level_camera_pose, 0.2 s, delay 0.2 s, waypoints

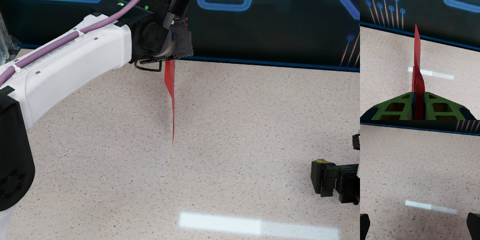R 311 615 470, -6 42 91, 100 -3 8, 93. L -23 476 648, 9 63 77, 99 -16 2, 8. Camera 705, 0 73 69, 100 0 0
R578654368494542591600497508093 L494619412509563577599484502008

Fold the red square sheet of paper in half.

L493622411505566575599487505004
